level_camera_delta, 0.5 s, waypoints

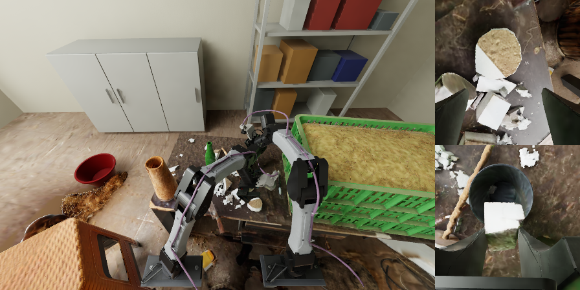R 175 662 582, -45 82 37, 62 -1 78, 34. L 141 706 370, 46 84 -31, -41 -10 -90, 82. Camera 802, -1 71 70, 100 1 0

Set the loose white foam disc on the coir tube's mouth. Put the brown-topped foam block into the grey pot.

R476494513504503508481 L517521498502543494505
